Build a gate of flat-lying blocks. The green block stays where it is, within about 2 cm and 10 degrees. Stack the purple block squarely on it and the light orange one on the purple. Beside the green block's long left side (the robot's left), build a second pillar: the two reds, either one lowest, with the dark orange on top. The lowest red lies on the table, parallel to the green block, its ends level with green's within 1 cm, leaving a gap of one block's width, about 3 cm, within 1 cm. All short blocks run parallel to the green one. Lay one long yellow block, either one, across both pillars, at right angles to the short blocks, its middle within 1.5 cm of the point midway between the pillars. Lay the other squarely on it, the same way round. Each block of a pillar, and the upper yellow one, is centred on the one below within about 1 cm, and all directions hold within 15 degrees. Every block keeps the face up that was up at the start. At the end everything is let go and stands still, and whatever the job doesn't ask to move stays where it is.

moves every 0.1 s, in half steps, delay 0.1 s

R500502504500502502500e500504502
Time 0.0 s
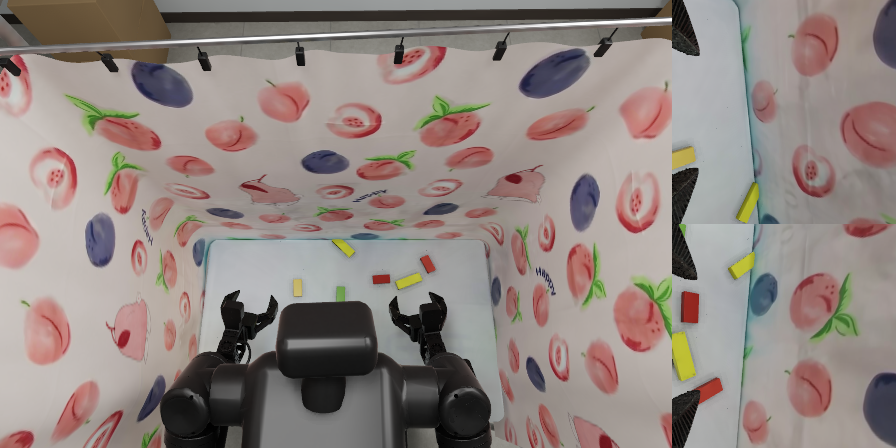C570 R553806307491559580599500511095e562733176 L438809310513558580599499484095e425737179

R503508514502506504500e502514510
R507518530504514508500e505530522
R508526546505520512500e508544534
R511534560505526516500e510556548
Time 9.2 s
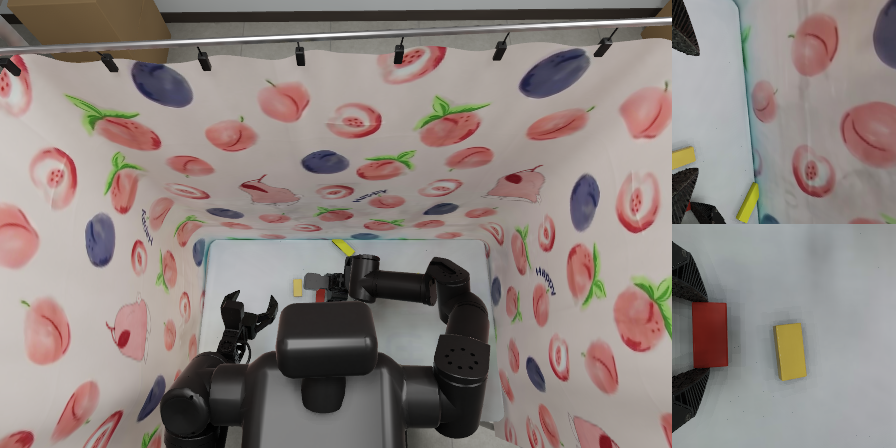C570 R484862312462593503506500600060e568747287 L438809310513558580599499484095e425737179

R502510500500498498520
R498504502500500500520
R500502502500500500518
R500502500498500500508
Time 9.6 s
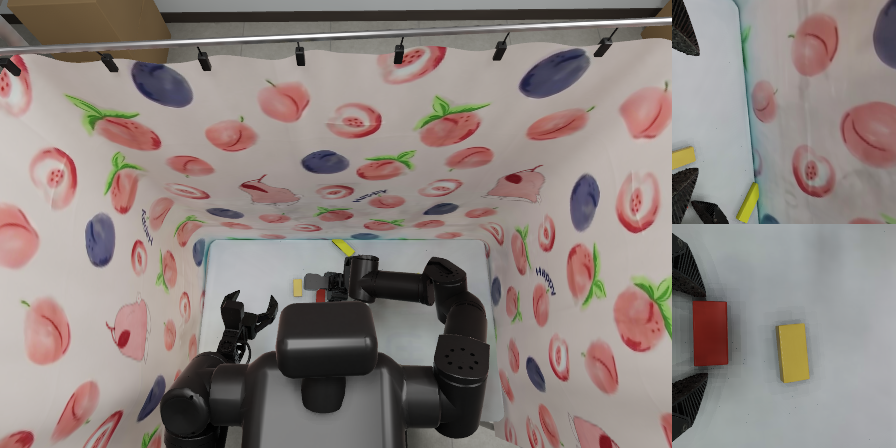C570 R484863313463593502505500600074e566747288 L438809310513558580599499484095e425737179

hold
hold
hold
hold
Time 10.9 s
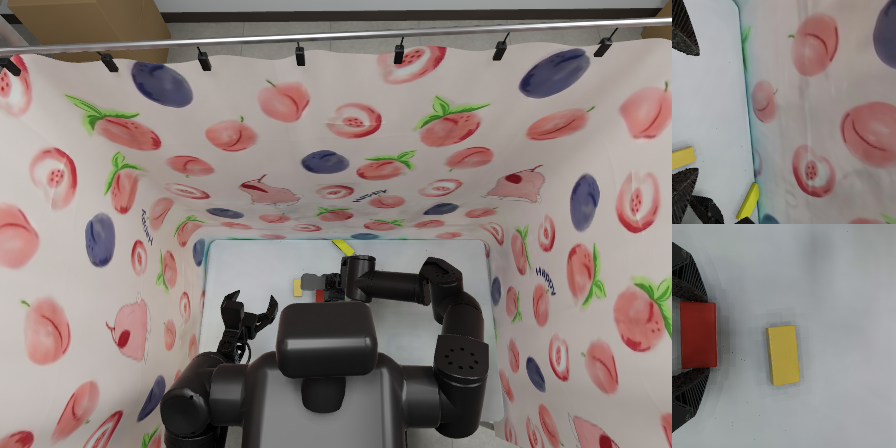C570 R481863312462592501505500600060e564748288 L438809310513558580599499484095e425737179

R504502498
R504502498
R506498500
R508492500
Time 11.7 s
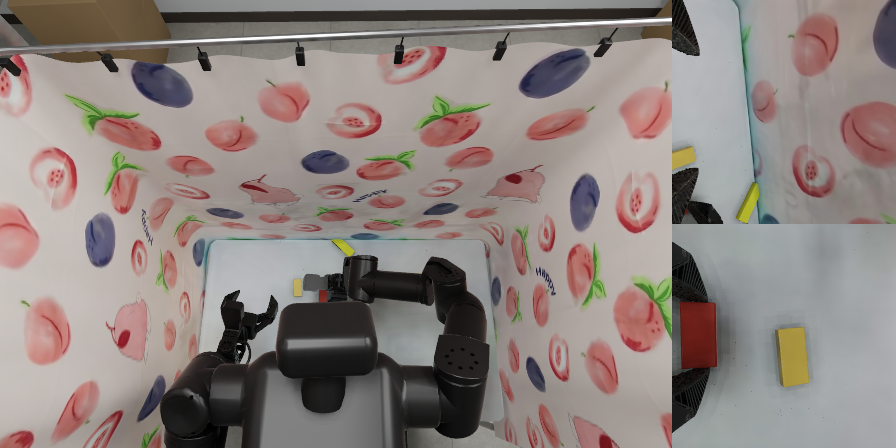C570 R484863312463593501505501600060e566747288 L438809310513558580599499484095e425737179

R496502504
R498502504502498502520
R496502502500498502520
R498500500500500500516
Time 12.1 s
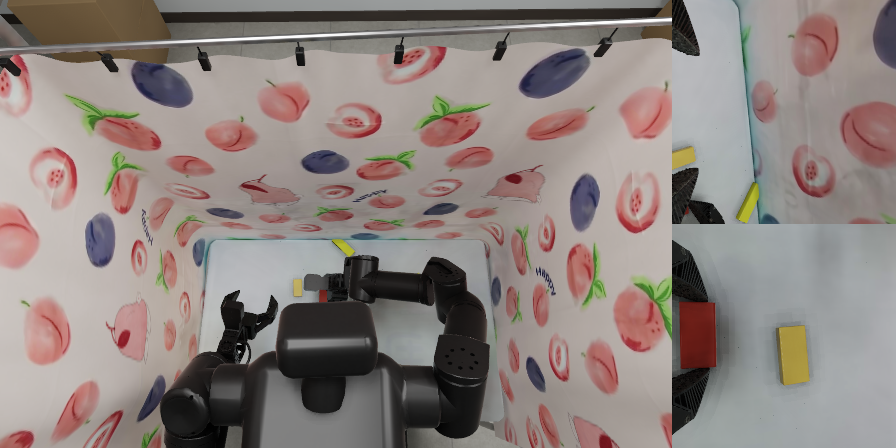C570 R484864312463593502504500600067e566747288 L438809310513558580599499484095e425737179

R498498500500500500507
R494498498
R494498498
hold
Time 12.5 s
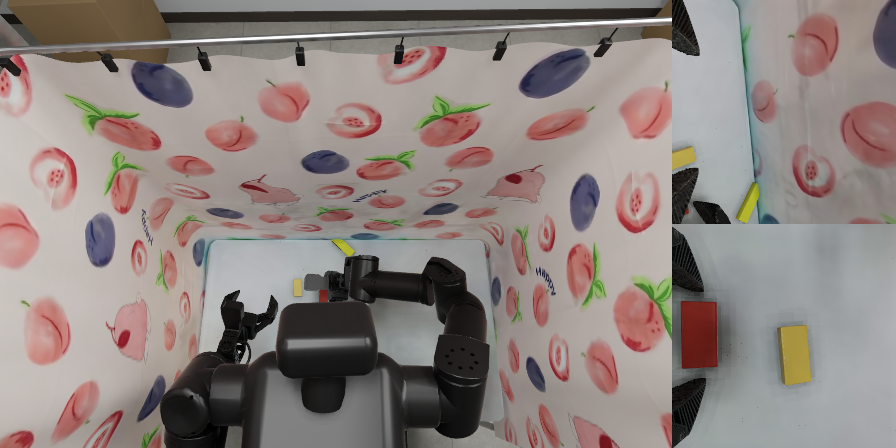C570 R484864312463593502504500600079e567747288 L438809310513558580599499484095e425737179

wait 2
R500480500
R500460500
R523456515502498500476
R547462522502498500476
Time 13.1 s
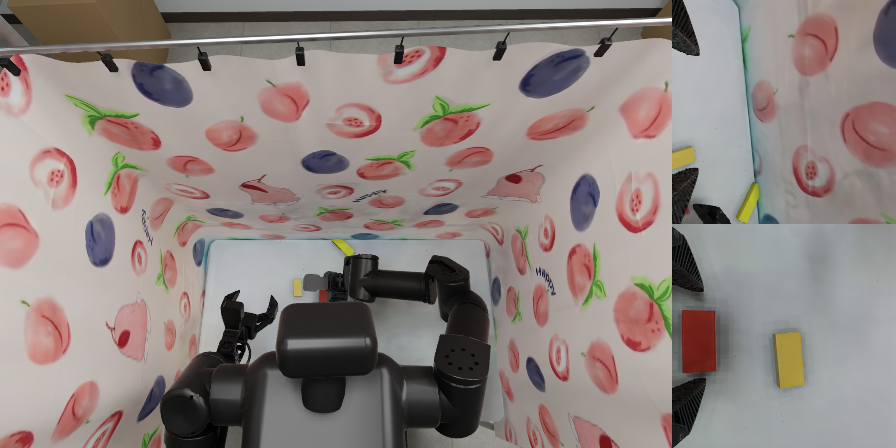C570 R484859311462593500503501600077e569745288 L438809310513558580599499484095e425737179

R567476525502498498481
R569486523502498500492
R571492525502498500500
R573496523502498498500
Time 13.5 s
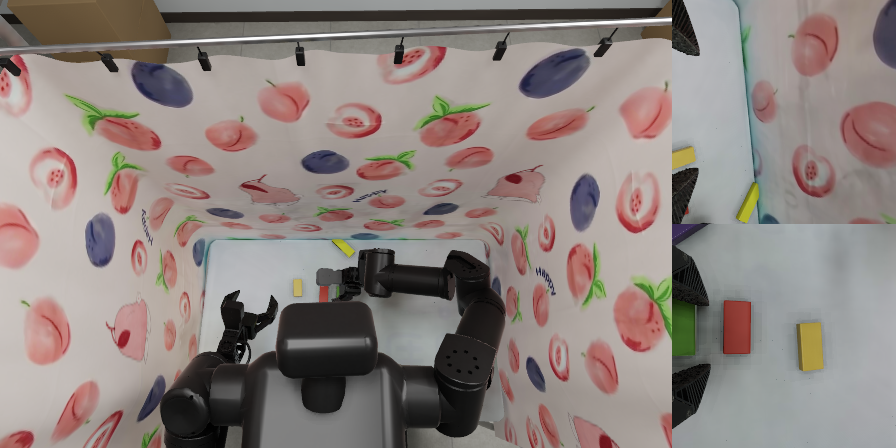C570 R495854314462592500501501600056e579740289 L438809310513558580599499484095e425737179

R571494523502496498500
R569494521
R571496525502498498500
R571496523
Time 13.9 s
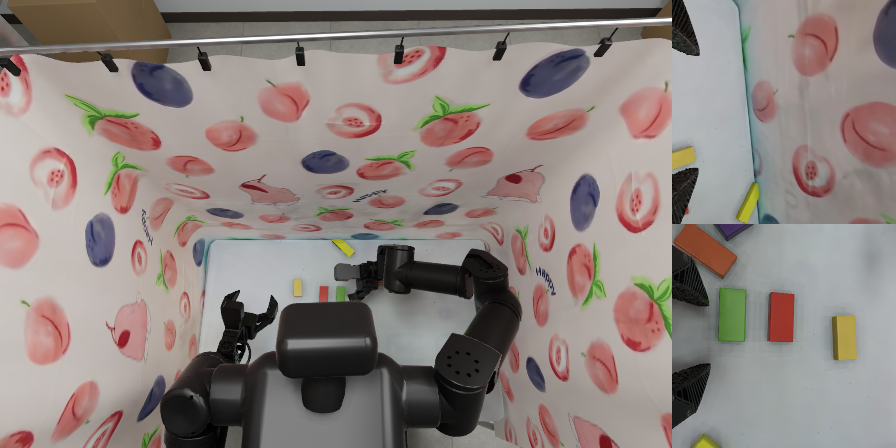C570 R508853318462593499499501600055e587735288 L438809310513558580599499484095e425737179

R573496523502498498500
R573496523
R547498518
R541498516500498500500
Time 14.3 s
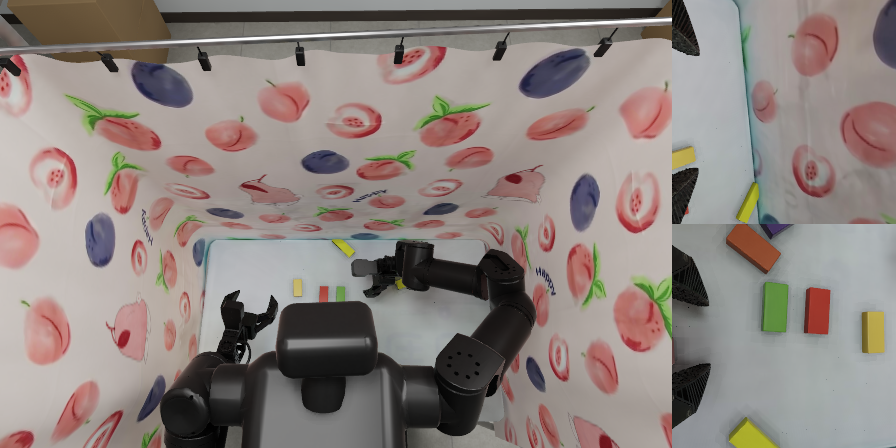C570 R521853321463593499497500600055e594731286 L438809310513558580599499484095e425737179

R541496514
R553500520
R531498511
R522498509502498498500
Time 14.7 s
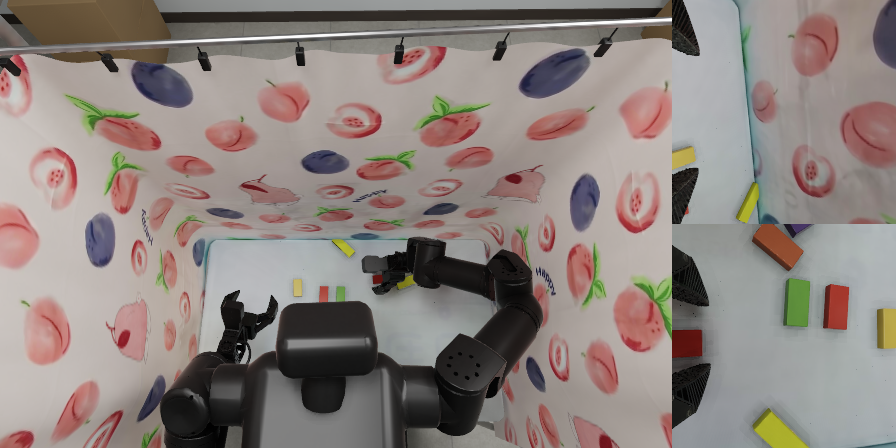C570 R528852323462592498496501600055e596729285 L438809310513558580599499484095e425737179

R522498509
R525498511
R524498509
R520498509
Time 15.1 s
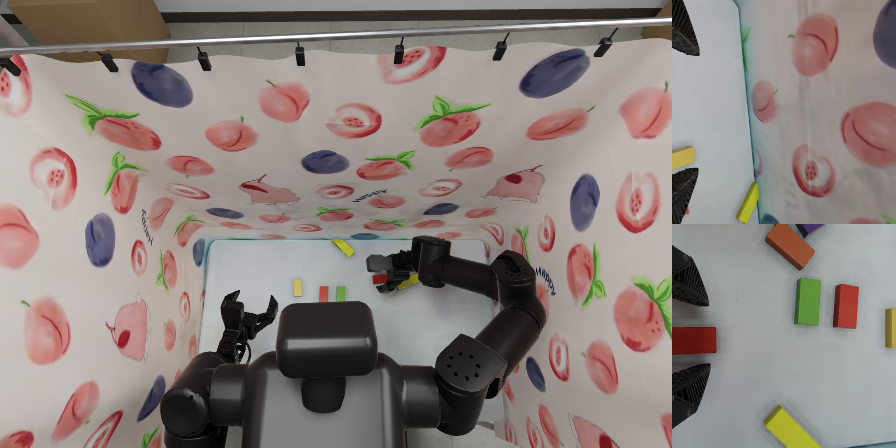C570 R531852324462593498495500600055e598728284 L438809310513558580599499484095e425737179

R520500509
R518498507
R516498507
R510498506
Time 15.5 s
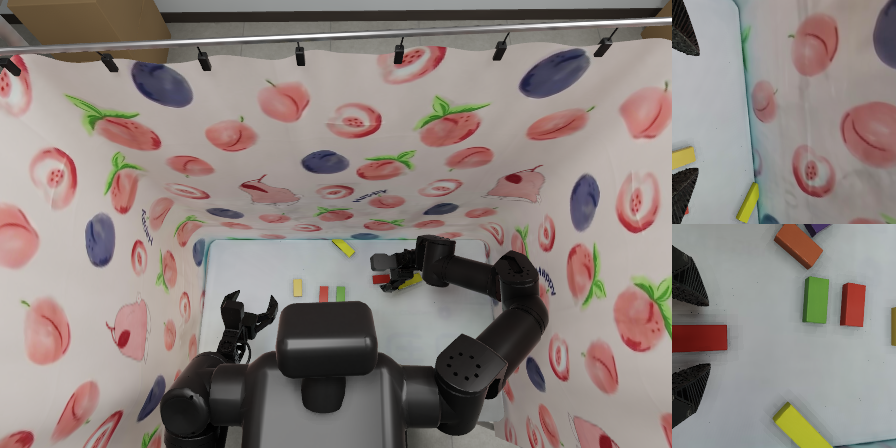C570 R534852324462593498495500600055e599728284 L438809310513558580599499484095e425737179

R506500506
R504500504
R504500504
R504500502
R504500502
R502498504
R502498504
hold
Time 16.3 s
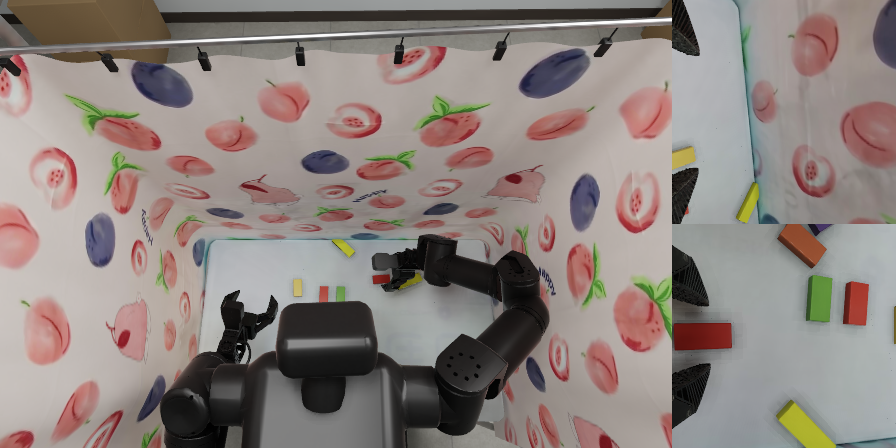C570 R535852325462593498495500600055e599728284 L438809310513558580599499484095e425737179

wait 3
R500524500
R502548500
R500550492
R498542492
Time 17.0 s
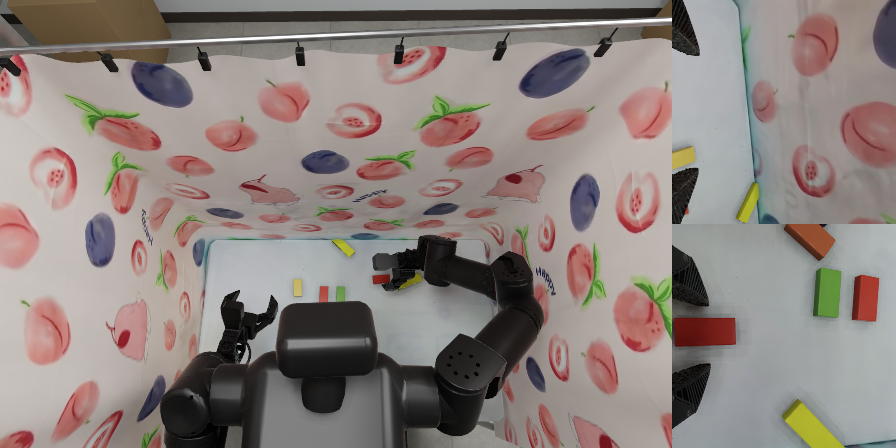C570 R536857326463593498495500600055e597730284 L438809310513558580599499484095e425737179

R496526494
R496516496
R496510498500500500460
R498506498500500500460
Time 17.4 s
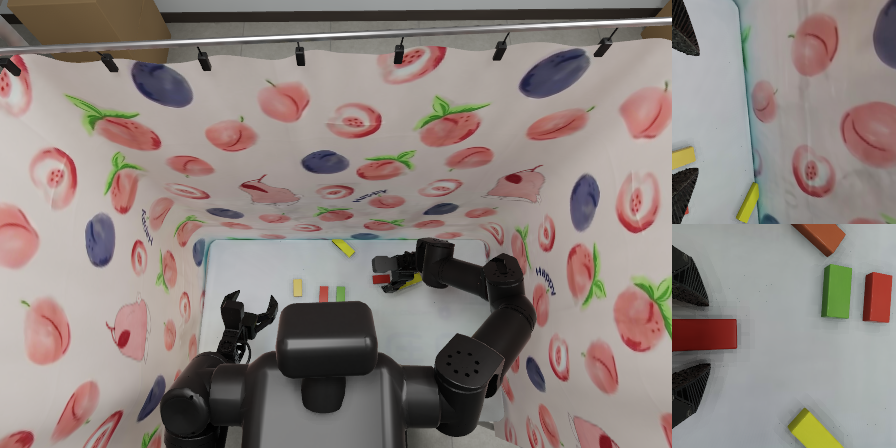C570 R536862326463593498495500600051e594733284 L438809310513558580599499484095e425737179

R496504496500500500460
R496502496500500500472
R496488496500500500472
R496472496500500500472
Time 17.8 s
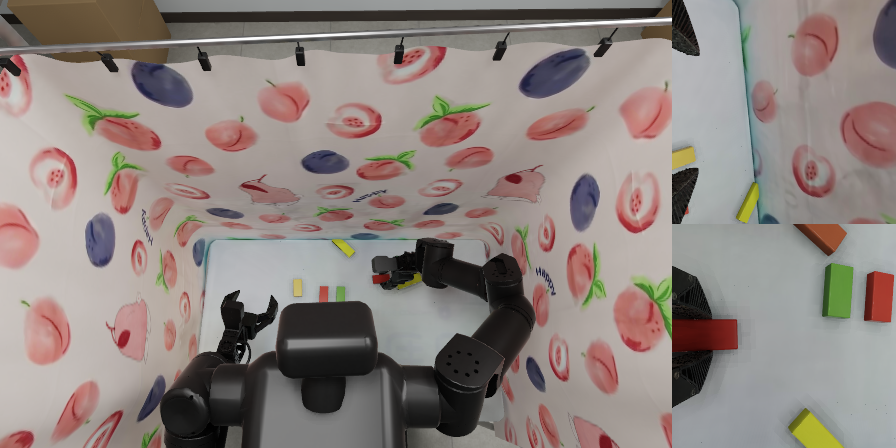C570 R536862325463593498495500600029e594733284 L438809310513558580599499484095e425737179

R490452500
R484440501
R486460501
R494486502
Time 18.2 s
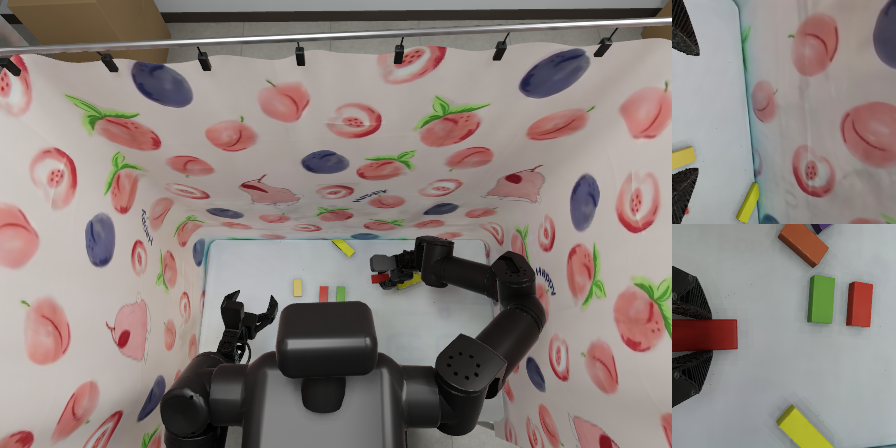C570 R534853325463593498495500600029e598729284 L438809310513558580599499484095e425737179

hold
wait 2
R478500493498516502490
R457500488498532502490
R443498483500536502490
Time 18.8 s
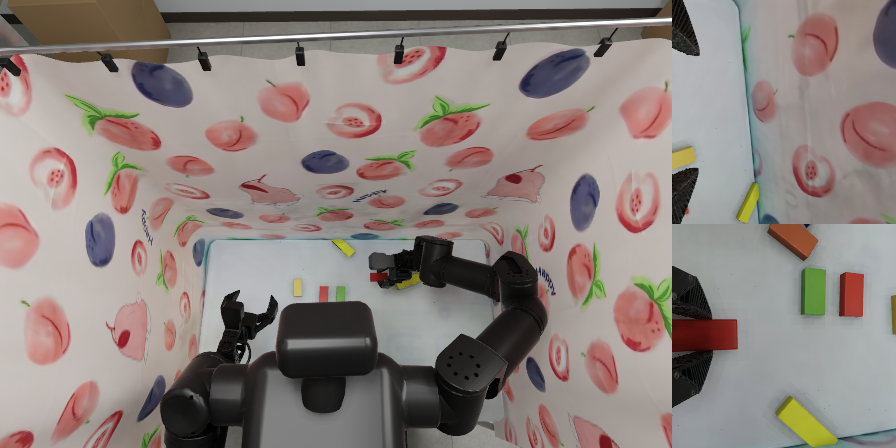C570 R532852325463593501504500600029e598729283 L438809310513558580599499484095e425737179

R439498479500536502490
R441498479498536502490
R441500479498536502490
R441500481500536502490
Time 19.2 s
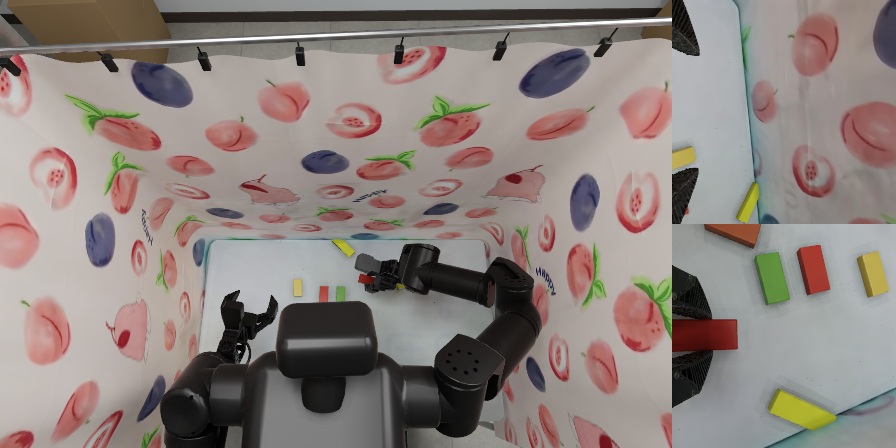C570 R522852323465593512532499595029e596734281 L438809310513558580599499484095e425737179

R439500479498536502490
R441500479498536502490
R441500479498536502490
R441502477498536502490
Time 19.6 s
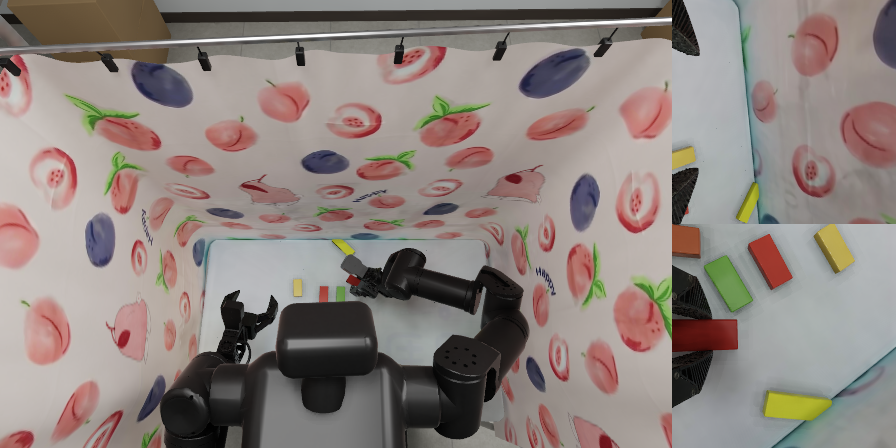C570 R512852321470593522557499582029e591742278 L438809310513558580599499484095e425737179

R441502479498536502490
R445502476498538502490
R445502478498538502490
R443504477498538504490
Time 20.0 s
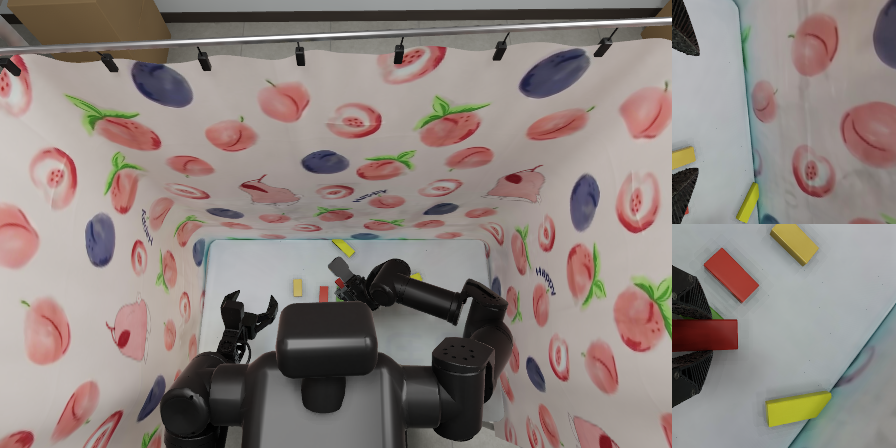C570 R502851318478593530577498563029e583751272 L438809310513558580599499484095e425737179

R441506477498538504490
R445508474496538502490
R447508476496534502490
R463506482498522502490
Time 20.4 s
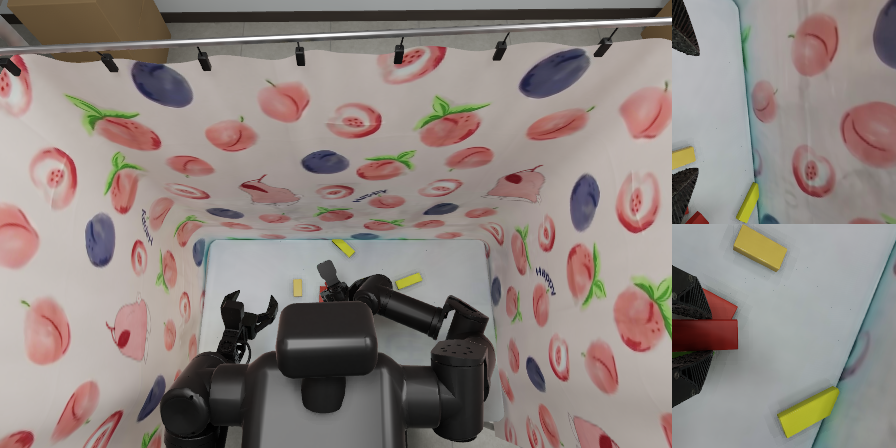C570 R492852316486593535592499540029e573759265 L438809310513558580599499484095e425737179

R471510483498524502490
R478512491500532500490
R479510487498522500490
R485510487498524500490
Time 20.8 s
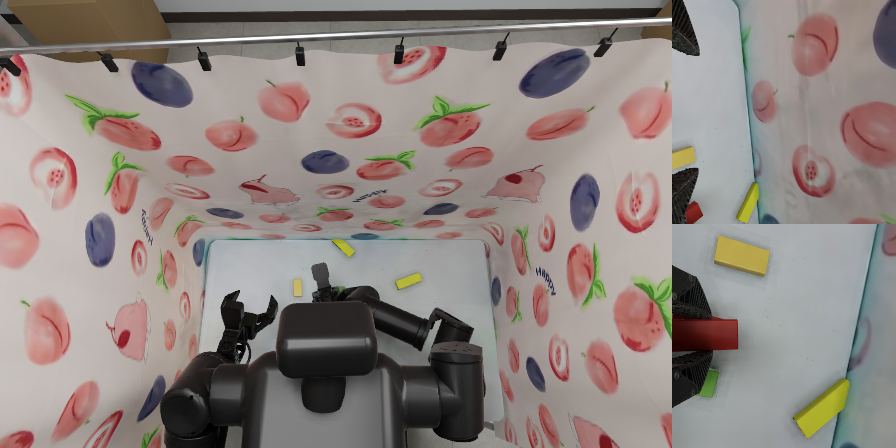C570 R487853314492592537598500522029e565763260 L438809310513558580599499484095e425737179

R494508496500534500490
R491514488498526502490
R494518490498518500490
R500518496498516500490
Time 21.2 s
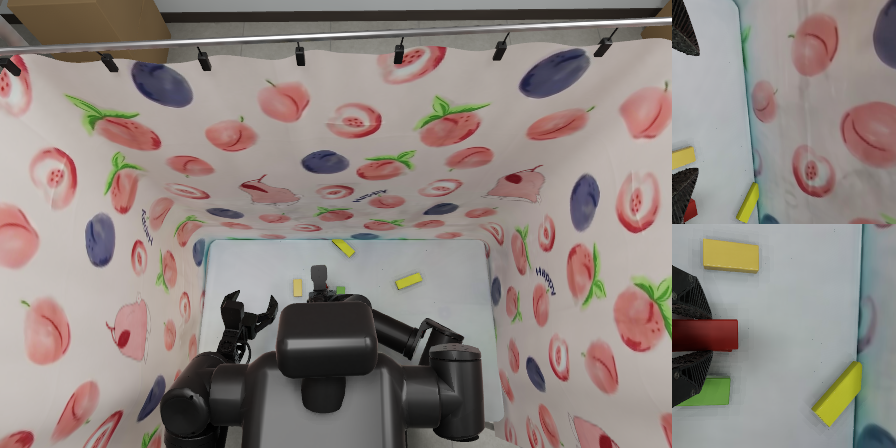C570 R485855313499592538600500503029e559765256 L438809310513558580599499484095e425737179

R496514494498514500490e486500503
R500510496500508500515e494498510
R498506500500500500515
R500502502500500500513
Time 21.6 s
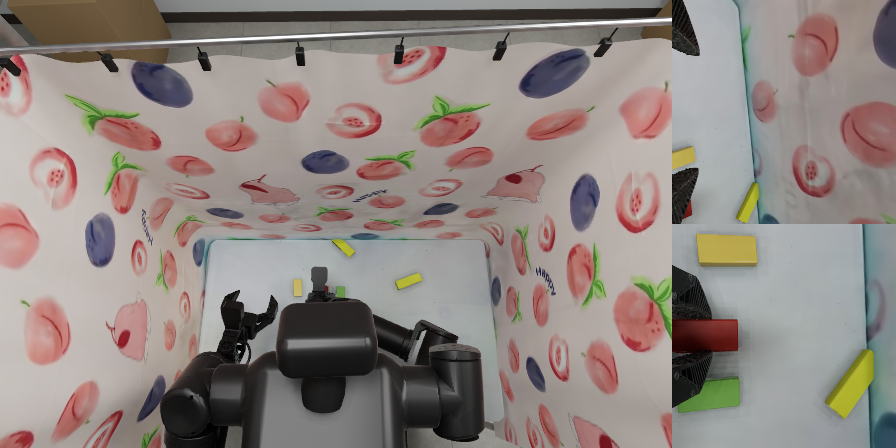C570 R485858312501593537600500496034e557765255 L438809310513558580599499484095e425737179

R502500502500500498506
hold
hold
hold
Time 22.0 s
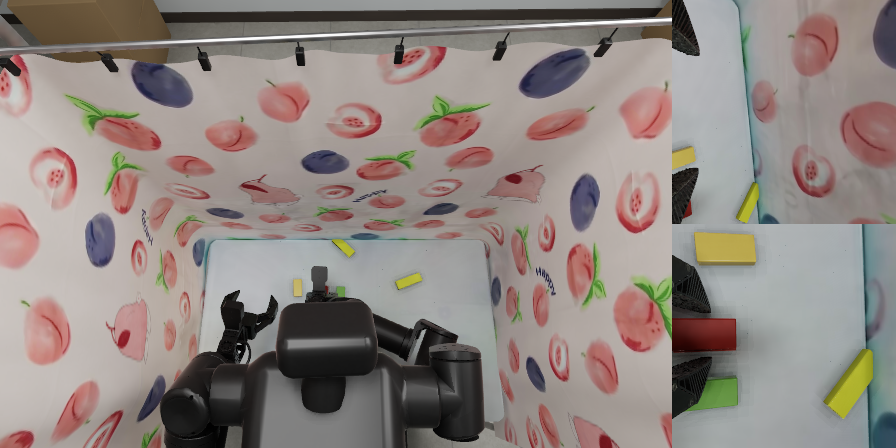C570 R485858313502593537600500496043e557765256 L438809310513558580599499484095e425737179

hold
R500480498500502500500
R502458498500506500500
R521462481496520502540
R540478464492530502540
R552498450490534502533
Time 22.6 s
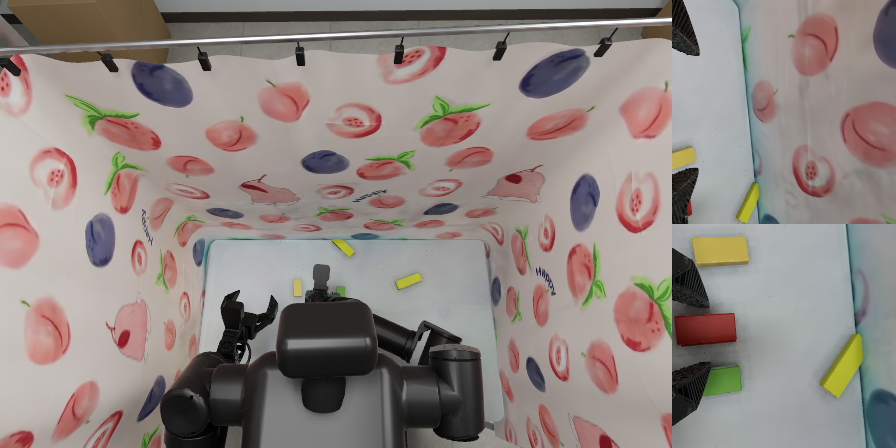C570 R488851311505593536599500486061e559765253 L438809310513558580599499484095e425737179

R554506448490536502515
R534508462494520502505
R529508469494516502500
R533506470496522502500e517498477
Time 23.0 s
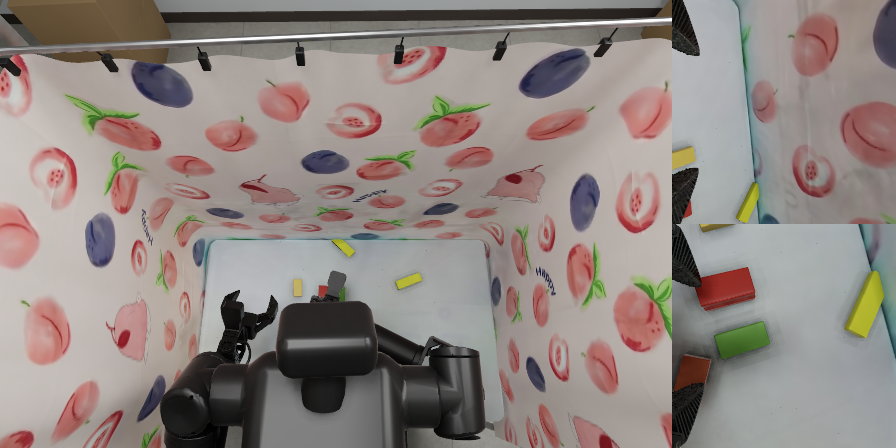C570 R497851303510595530594500467085e563766245 L438809310513558580599499484095e425737179

R535508466494522502500
R519506477496510500500
R517504483498510500500
R517504485498512502500
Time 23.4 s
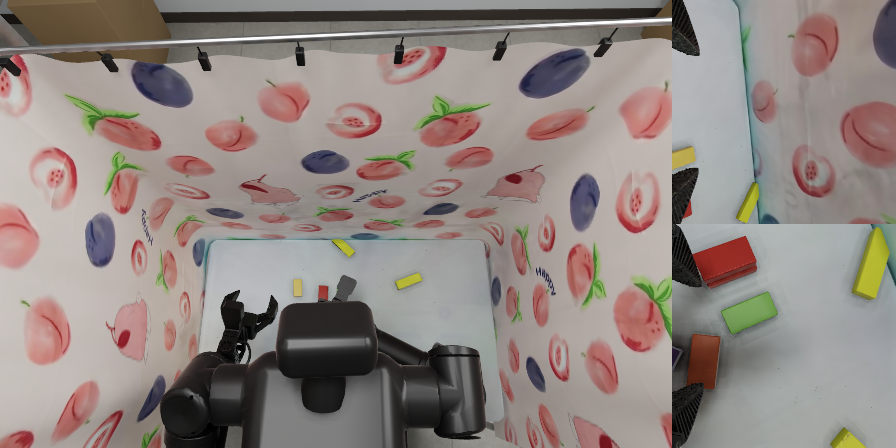C570 R502852299513596526590500456085e565766241 L438809310513558580599499484095e425737179

R519504481496512500500
R515504485498510500500
R511504487498508502500
R513502487498508502500
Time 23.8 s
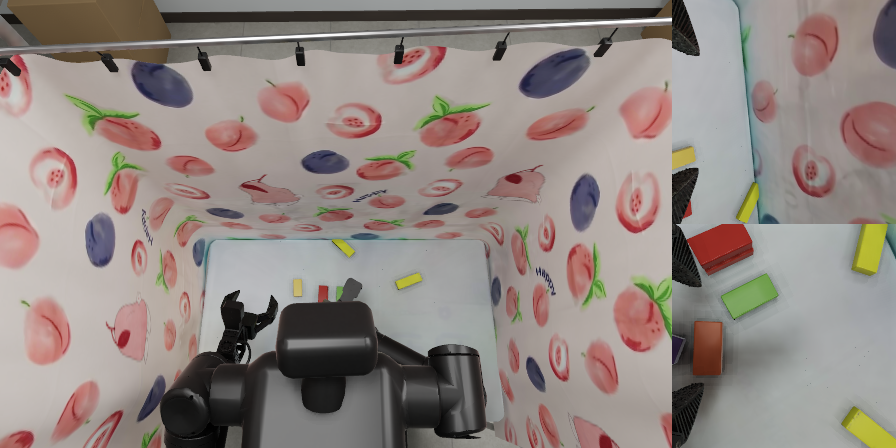C570 R505853296514596523586500449085e566766238 L438809310513558580599499484095e425737179

R514502489498508502500
R511504487498506500500
R508502492
R504500496
